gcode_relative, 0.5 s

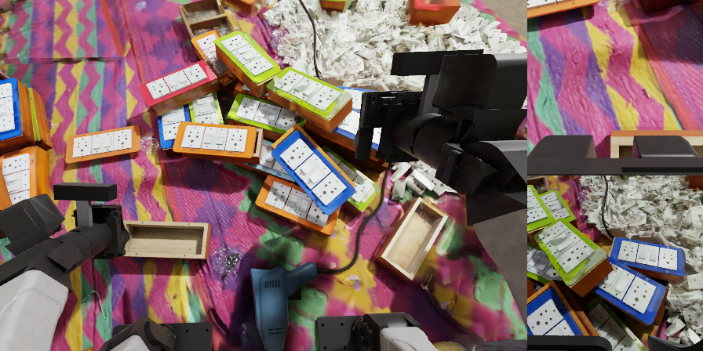R 332 -208 219, 72 0 -69, 1 -100 1, 72. L 206 304 39, 52 -2 -86, -6 -100 -1, 6. Camera 114 7 613, 37 -2 -93, -3 -100 1

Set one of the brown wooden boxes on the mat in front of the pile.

T2 G91 G1 X-0.1 Y-0.3 Z0.5 A0.1 B-0.1 C0.0 S0.0
